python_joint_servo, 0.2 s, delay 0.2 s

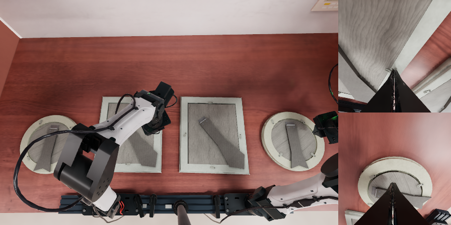R joints -47 108 77 -55 0 30, 248 -509 62, 4 -4 -100, -97 -24 -3, 0. L joints -29 105 66 -51 0 -54, 279 94 35, 0 -1 -100, 43 -90 1, 0. Camera 64 34 795, 34 1 -94, 0 -100 -2
right.servo_j([-0.819, 1.885, 1.344, -0.965, -0.004, 0.524])
right.gripper.move(0.000)
left.servo_j([-0.505, 1.840, 1.154, -0.894, 0.004, -0.945])
left.gripper.move(0.000)

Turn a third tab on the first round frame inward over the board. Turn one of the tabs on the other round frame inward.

right.servo_j([-0.711, 2.005, 1.510, -0.996, -0.005, 0.885])
left.servo_j([-0.443, 1.718, 1.113, -0.920, -0.010, -0.982])
